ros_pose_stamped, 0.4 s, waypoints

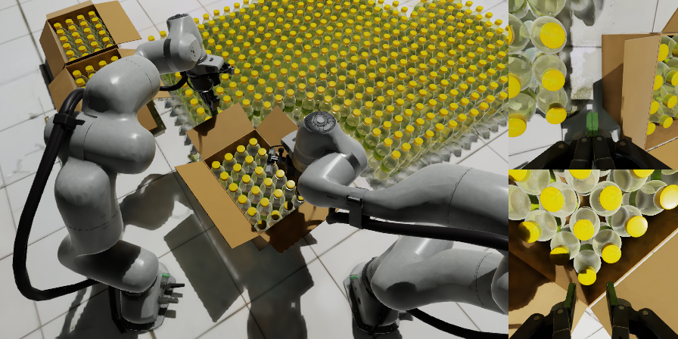R 259 -127 237, 1 2 -100, 99 -14 1, 40. L 557 167 232, -29 -23 -93, -74 -56 37, 0. Camera -177 5 1144, 48 1 -88, 1 -100 -1
right_pose: {position: {x: 0.2588, y: -0.1266, z: 0.2372}, orientation: {x: -0.754, y: -0.656, z: -0.010, w: 0.003}}
right_gripper: {position: 0.0402}
left_pose: {position: {x: 0.5571, y: 0.1674, z: 0.2319}, orientation: {x: 0.879, y: -0.437, z: -0.082, w: 0.169}}
left_gripper: {position: 0.0005}

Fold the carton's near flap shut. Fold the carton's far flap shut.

right_pose: {position: {x: 0.1722, y: -0.1262, z: 0.3135}, orientation: {x: -0.814, y: -0.579, z: -0.051, w: -0.018}}
right_gripper: {position: 0.0269}
left_pose: {position: {x: 0.5571, y: 0.1674, z: 0.2319}, orientation: {x: 0.879, y: -0.437, z: -0.083, w: 0.169}}
left_gripper: {position: 0.0002}
